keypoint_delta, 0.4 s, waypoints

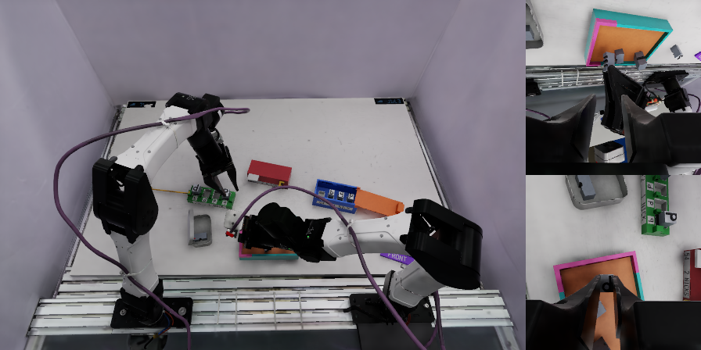R -56 794 357, -74 56 37, 19 -36 91, 15. L -104 709 443, 32 93 -17, 91 -25 33, 33. Camera 881, -2 83 56, 100 2 0

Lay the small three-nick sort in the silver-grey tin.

R487446542483468505459459459 L500500500504499501496501499
